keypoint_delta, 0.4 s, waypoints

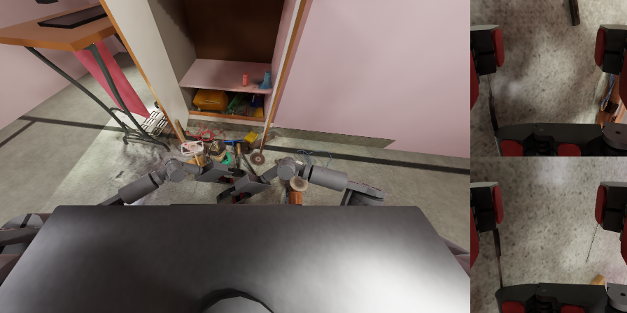R -52 845 212, -64 75 -16, -74 -66 -10, 106. L 14 841 359, 67 73 17, 73 -68 4, 106. Base. Camera 931, 0 84 54, 100 0 0

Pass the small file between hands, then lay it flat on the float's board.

R500500500 L500500500 B500518500
